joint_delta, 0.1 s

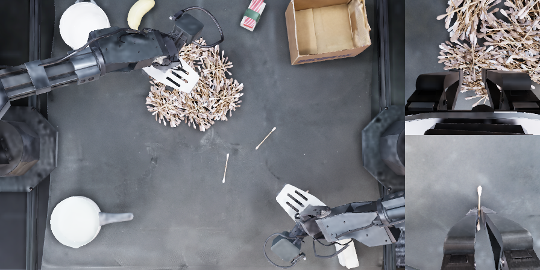R joints 28 3 41 -2 46 -22, -130 -218 12, 1 -1 -100, 63 78 0, 1. L joints 24 17 10 0 63 -32, 159 100 60, -1 1 -100, -56 -83 0, 25. Camera -9 7 858, 5 1 -100, 0 -100 -1

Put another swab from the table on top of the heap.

R497489496505511496499 L529429537501533533501
